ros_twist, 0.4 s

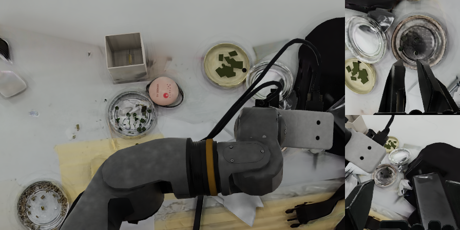R 167 -276 188, 75 33 -57, 39 -92 -3, 82. L 239 -150 63, 24 -29 -93, -94 16 -29, 13. Camera 97 14 711, 26 -3 -96, -13 -99 0

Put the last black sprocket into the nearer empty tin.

right_twist: {linear: {x: 0.000, y: 0.000, z: 0.000}, angular: {x: 0.00, y: 0.00, z: 0.00}}
right_gripper: {position: 0.082}
left_twist: {linear: {x: 0.000, y: 0.000, z: 0.005}, angular: {x: 0.00, y: 0.00, z: 0.00}}
left_gripper: {position: 0.012}
